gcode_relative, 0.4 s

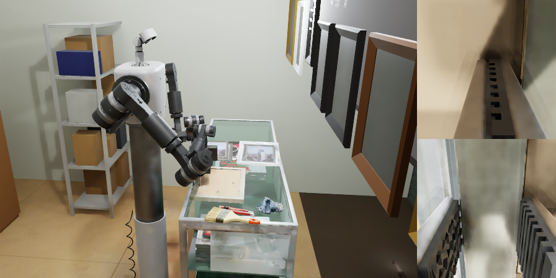R 286 -124 31, 0 0 -100, 100 -3 0, 24. L 312 20 33, 5 -1 -100, -100 4 -5, 0. Camera 511 -1779 877, -9 93 -34, 100 10 0

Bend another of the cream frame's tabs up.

T1 G91 G1 X-4.2 Y-0.9 Z0.0 A0.0 B0.1 C0.4 S0.0
T2 G91 G1 X-4.9 Y0.6 Z4.9
